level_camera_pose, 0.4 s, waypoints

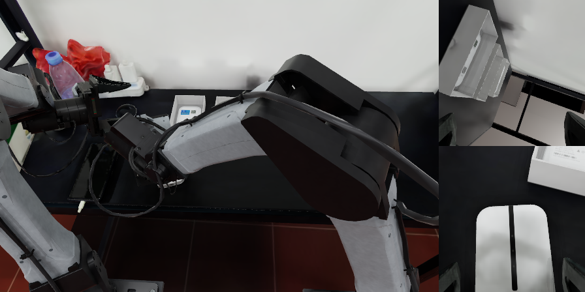R -140 530 384, -18 77 61, 96 0 28, 77. L -224 438 483, 81 27 51, 9 -93 35, 81. Camera 563, -2 78 63, 100 3 0
R465632346482577561596500528077 L444609371581527551509407535081

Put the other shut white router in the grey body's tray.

R465636347482577562596499529076 L444609371581527551509407535082
